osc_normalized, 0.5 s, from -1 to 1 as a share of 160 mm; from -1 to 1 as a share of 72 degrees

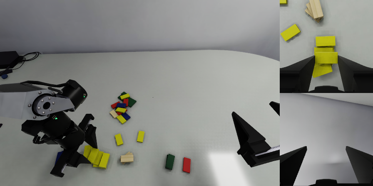R 236 -238 230, 98 21 -3, -21 97 -12, 88. L 212 164 55, -6 -25 -97, -98 20 1, 41. Camera 56 5 474, 70 3 -71, 1 -100 -3

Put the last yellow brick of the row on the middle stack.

[0.000, 0.000, 0.000, 0.000, 0.000, 0.000, -1.00, 0.019, -0.013, -0.079, 0.000, 0.004, 0.002, 0.31]
